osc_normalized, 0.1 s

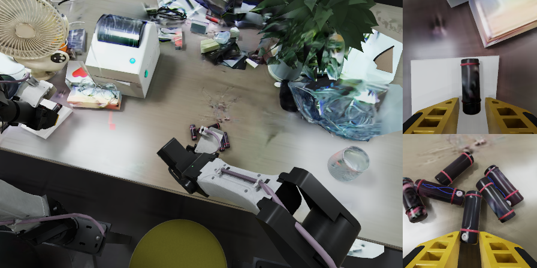R 295 -16 16, 68 -14 -72, -19 -98 2, 18. L 295 480 31, 45 -9 -89, -19 -98 0, 25. Camera 24 -7 698, 43 3 -90, 20 -98 7

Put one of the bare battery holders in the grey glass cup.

[0.006, 0.007, 0.043, 0.013, -0.025, 0.000, 0.87, 0.002, 0.001, 0.039, 0.014, -0.029, 0.001, 0.48]
